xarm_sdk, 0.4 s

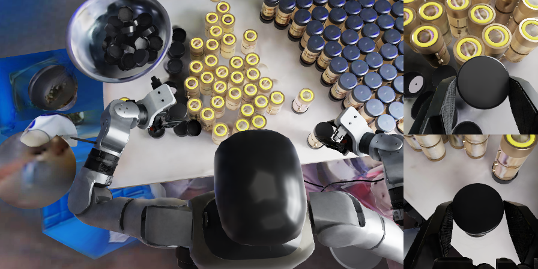R 214 -228 93, 51 54 -67, 72 -70 -3, 45. L 278 128 110, 27 -69 -67, -92 -38 2, 42. Camera -40 78 949, 29 -1 -96, -5 -100 -1
right.set_servo_cartesian([214.0, -228.0, 93.3, -177.8, -47.9, 44.1])
right.set_gripper_position(462)
left.set_servo_cartesian([278.1, 127.7, 110.0, 178.0, -47.7, -66.0])
left.set_gripper_position(439)

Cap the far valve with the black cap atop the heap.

right.set_servo_cartesian([212.0, -228.4, 90.8, -177.6, -47.2, 43.9])
right.set_gripper_position(604)
left.set_servo_cartesian([277.9, 127.6, 109.9, 178.0, -47.7, -66.0])
left.set_gripper_position(328)
